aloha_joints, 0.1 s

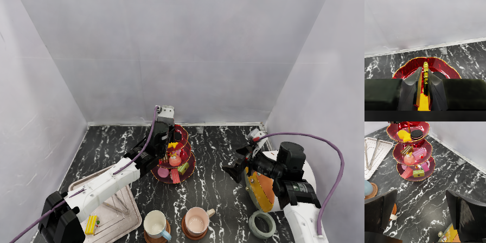R joints -6 62 61 -22 -53 -18, 315 -215 295, 66 71 -24, 74 -68 0, 93. L joints -38 103 91 0 -28 -6, 471 19 293, 97 -18 -18, -18 -98 0, 5. Camera -52 -33 857, 70 0 -71, 0 -100 0
[-0.671, 1.799, 1.592, 0.003, -0.489, -0.111, 0.06, -0.113, 1.086, 1.065, -0.381, -0.917, -0.317, 0.99]

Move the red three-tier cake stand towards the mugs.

[-0.672, 1.799, 1.592, -0.008, -0.492, -0.107, 0.00, -0.113, 1.086, 1.065, -0.381, -0.917, -0.317, 0.99]
